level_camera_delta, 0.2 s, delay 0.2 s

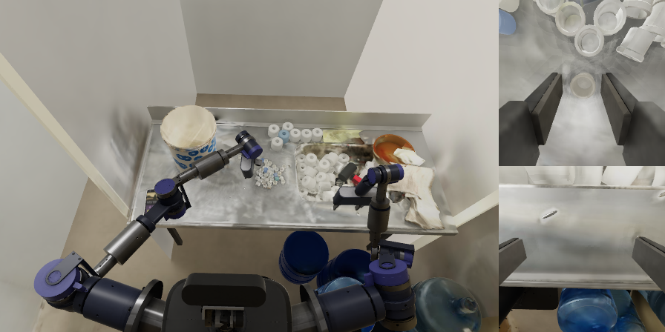R 439 1194 519, -1 100 5, 100 1 0, 90. L 31 1229 727, 14 98 11, -9 12 -99, 32. Camera 1377, 1 85 52, 100 -2 0

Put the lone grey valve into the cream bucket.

R501501498 L500500500500500499481
